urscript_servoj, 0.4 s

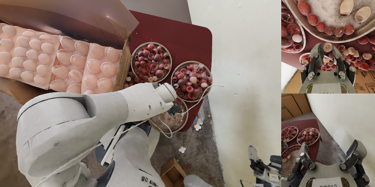R joints -80 -58 121 -130 -35 -8 79, 456 -350 297, 92 25 -29, 25 -97 -2, 126. L joints 150 78 -126 -95 16 -32 -16, 422 80 63, 6 -16 -98, -93 34 -11, 29. Camera 389 200 704, -3 -2 -100, 53 -85 0
servoj([-1.3906, -1.0052, 2.1066, -2.2685, -0.6054, -0.1337, 1.3865]) # right
rq_move(0) # right
servoj([2.6220, 1.3596, -2.1949, -1.6547, 0.2874, -0.5646, -0.2842]) # left
rq_move(197) # left

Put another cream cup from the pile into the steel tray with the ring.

servoj([2.6128, 1.3911, -2.2295, -1.6652, 0.3990, -0.5924, -0.2357]) # left
rq_move(209) # left
